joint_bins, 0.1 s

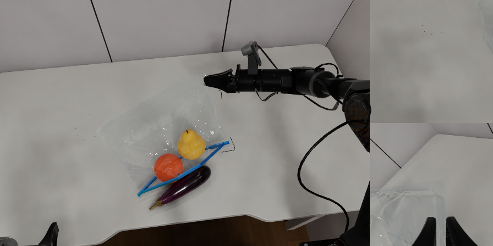R joints 2 121 -73 94 65 -97, 451 -90 172, 30 92 -24, 71 -38 -59, 7. L joints 0 0 -29 -2 67 4, 104 298 253, 82 -4 -57, -5 -100 -1, 100. Camera 4 30 751, 49 -6 -87, -12 -99 0

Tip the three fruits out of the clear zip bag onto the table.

128 128 124 127 127 132 0 128 128 128 128 128 128 255
